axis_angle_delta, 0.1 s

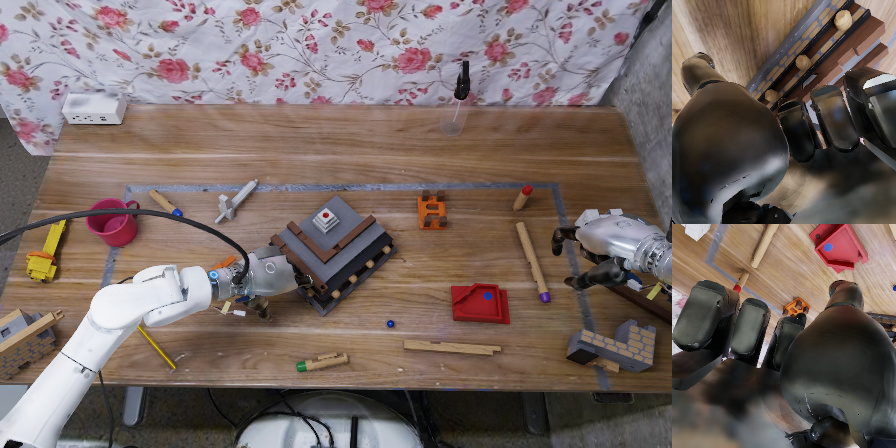R 468 -383 272, -3 26 -96, -99 -11 0, 40, tips 0 -147 240, -1 -199 241, 9 -150 145, 31 -152 139, 49 -153 126. L 482 103 69, 7 -6 -100, 71 -70 9, 87, tips -44 124 228, -45 226 226, -17 159 128, 3 163 122, 21 171 111. Camera 109 -12 1041, 49 1 -87, 2 -100 0

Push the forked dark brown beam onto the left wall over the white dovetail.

right position: 0.0 0.0 0.0; rotation: -0.98 0.02 -0.19 0.1; gripper: 4.0; index: 0.0 0.0 0.0
left position: 0.3 -0.1 0.2; rotation: 0.10 -0.88 0.46 0.3; gripper: 9.0; thumb: 0.0 0.0 0.0; index: 0.0 0.0 0.0
